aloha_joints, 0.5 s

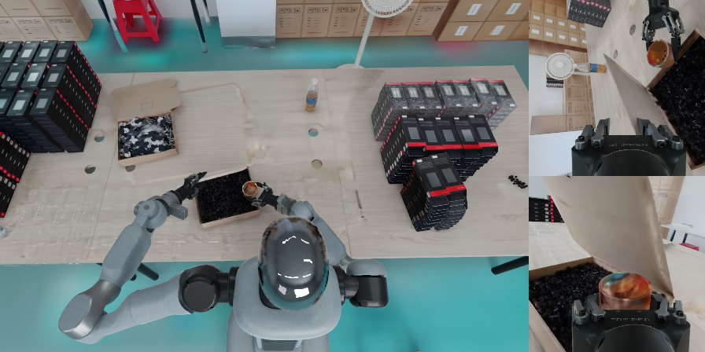R joints -58 77 -7 90 1 -13 -24, 506 128 116, 55 78 -31, 83 -54 13, 72. L joints 127 -20 -75 -120 14 -12 22, 475 298 296, 74 -49 -47, -44 17 -88, 43. Camera -149 49 1437, 48 0 -88, -1 -100 -1
[2.208, -0.346, -1.313, -2.099, 0.236, -0.210, 0.388, 0.42, -1.010, 1.335, -0.115, 1.568, 0.011, -0.228, -0.421, 0.71]

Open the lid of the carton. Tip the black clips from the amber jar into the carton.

[2.208, -0.346, -1.313, -2.100, 0.236, -0.209, 0.388, 0.41, -0.932, 1.399, -0.290, 1.511, -0.151, -0.242, -0.189, 0.57]
